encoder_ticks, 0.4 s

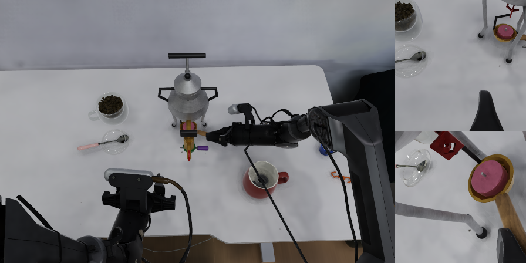R joints 7 155 -79 -73 -53 70, 429 -68 56, 27 83 -49, 49 -56 -67, 13. L joints -73 107 -25 -76 -55 15, 239 97 217, 83 -10 -55, -11 -99 2, 43. Camera -1 0 850, 49 -2 -87, -4 -100 1
2132,3810,1155,1216,1440,2840,13,1221,3265,1761,1179,1419,2223,43

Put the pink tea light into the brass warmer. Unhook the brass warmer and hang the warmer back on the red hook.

2132,3810,1154,1216,1440,2840,33,1312,3217,1857,1441,1429,2150,43
